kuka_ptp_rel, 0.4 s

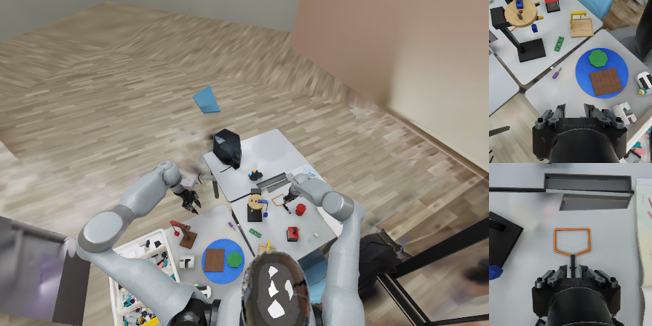R joints 41 76 -122 55 123 -39 -15, 652 -180 68, 16 9 -98, 51 -86 1, 24. L joints 107 38 -62 -84 -46 -2 70, 470 309 266, -6 -31 -95, -98 19 0, 37. Camera -56 63 1292, 64 2 -77, 5 -100 1

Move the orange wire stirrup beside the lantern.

R: PTP_REL {A1 0.81, A2 1.75, A3 -3.89, A4 -0.05, A5 2.83, A6 1.60, A7 -1.39}
R: GRIP(23.6)
L: PTP_REL {A1 -2.62, A2 -2.62, A3 3.47, A4 1.13, A5 2.29, A6 -4.18, A7 1.88}
L: GRIP(37.8)
